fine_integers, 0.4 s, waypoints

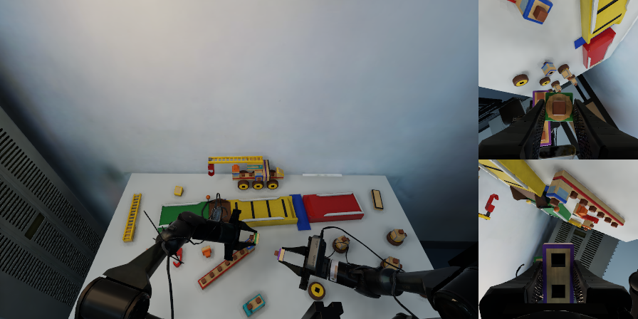R 193 -45 143, 40 88 -25, -87 28 -40, 31. L 238 56 172, 15 -80 -58, 86 -18 48, 30. Camera -112 80 872, 70 2 -72, 1 -100 -1
19284,-4457,14280,-13130,13092,4986,3073,23767,5629,17154,18754,11865,-4237,2992

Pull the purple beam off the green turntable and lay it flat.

19295,-4241,14644,-13092,12911,5051,0,23602,5757,16820,19088,11593,-3906,0
